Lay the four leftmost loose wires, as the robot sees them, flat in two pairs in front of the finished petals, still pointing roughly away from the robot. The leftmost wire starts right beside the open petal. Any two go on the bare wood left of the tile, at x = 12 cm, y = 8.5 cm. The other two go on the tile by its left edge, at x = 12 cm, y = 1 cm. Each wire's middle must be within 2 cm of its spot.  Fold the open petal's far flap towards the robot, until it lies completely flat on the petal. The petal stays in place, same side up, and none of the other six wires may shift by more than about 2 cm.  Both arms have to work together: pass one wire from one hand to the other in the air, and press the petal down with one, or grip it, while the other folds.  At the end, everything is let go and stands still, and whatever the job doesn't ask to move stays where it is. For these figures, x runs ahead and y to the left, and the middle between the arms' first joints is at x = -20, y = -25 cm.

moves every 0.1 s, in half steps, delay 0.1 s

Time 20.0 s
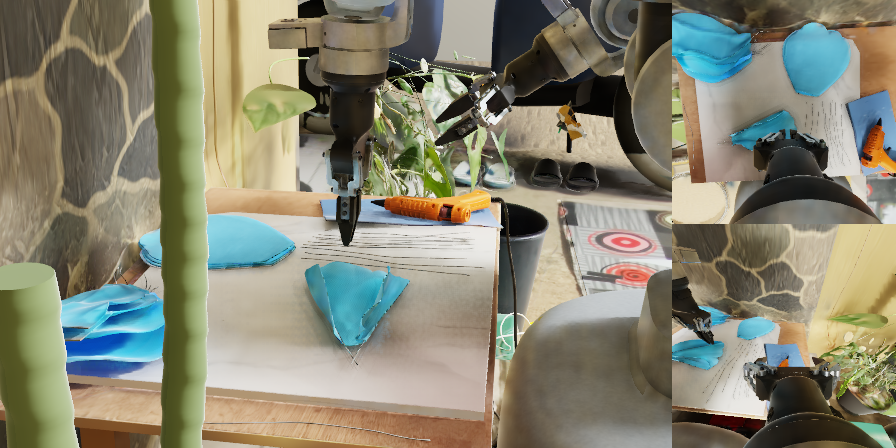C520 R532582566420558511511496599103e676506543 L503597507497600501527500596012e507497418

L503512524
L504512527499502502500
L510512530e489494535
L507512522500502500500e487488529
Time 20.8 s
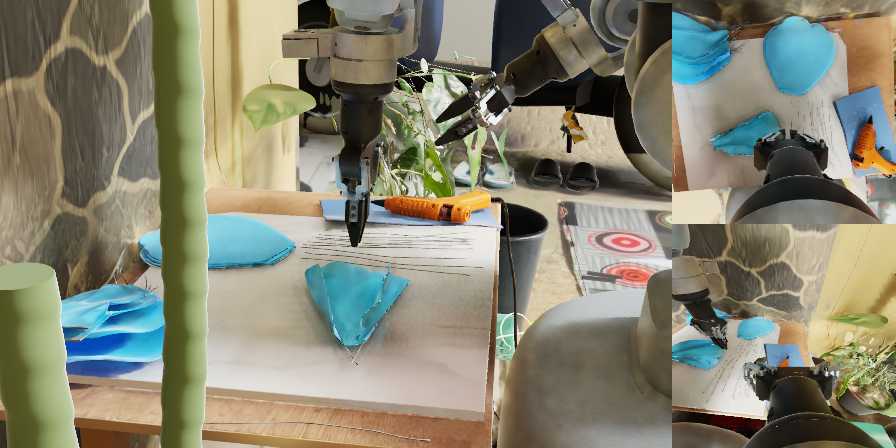C520 R532582566420558511511496599103e676506543 L505601515496600501530500596012e504496429

L504508511e492490521
L504508511e489488521
L498504508
L497502505
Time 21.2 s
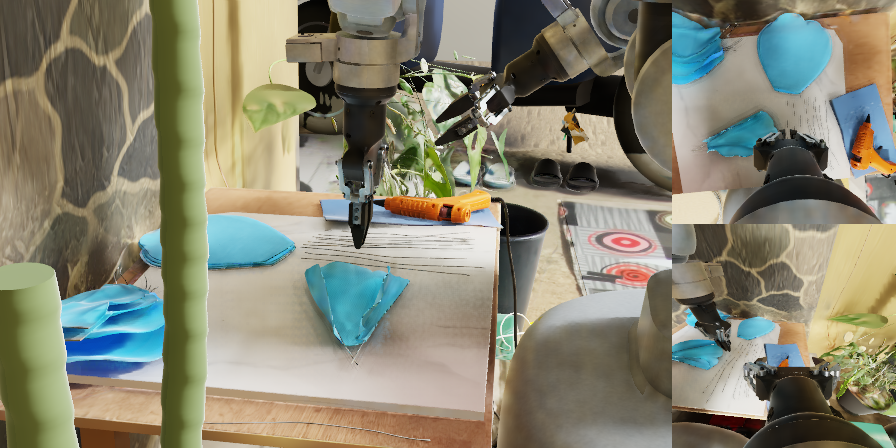C520 R532582566420558511511496599103e676506543 L506603517497600501530500595012e503495432

hold
hold
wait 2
L501512498
L502524496
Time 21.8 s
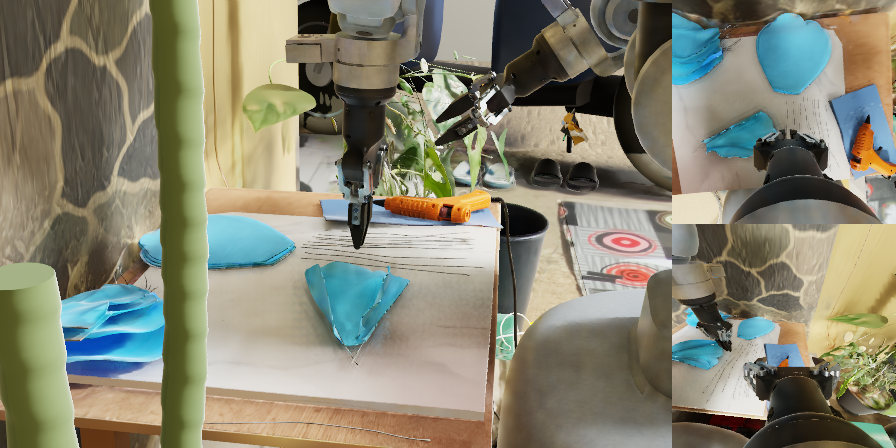C520 R532582566420558511511496599103e676506543 L506603518496600501530500595012e503496432

L504528496
L504524496
L501516498
L501512498
